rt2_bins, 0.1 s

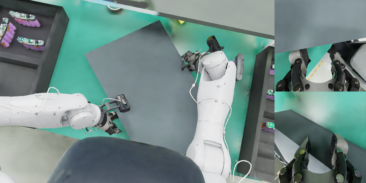R 590 -133 88, 37 35 -86, -48 -72 -50, 49. L 243 98 86, -2 -44 -90, -71 -62 32, 48. Camera 193 -3 1068, 21 5 -98, 23 -97 0

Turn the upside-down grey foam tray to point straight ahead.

0 129 126 127 127 128 127 154 128 128 128 128 128 128 153
